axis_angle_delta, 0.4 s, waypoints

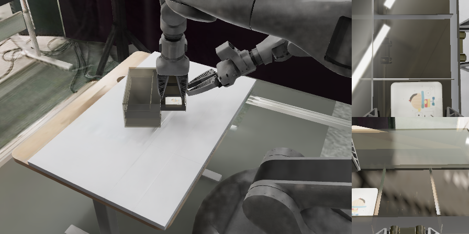R 491 -180 86, 74 41 -53, 48 -88 0, 34. L 513 -83 112, 8 -12 -99, -87 -49 -1, 60. Camera 56 753 811, 36 -68 -64, -88 -48 1

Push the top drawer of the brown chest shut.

right position: 0.0 0.0 0.0; rotation: 0.19 0.65 0.74 0.1; gripper: 2.7
left position: 0.1 0.4 2.2; rotation: -0.47 0.83 0.30 0.2; gripper: 5.9
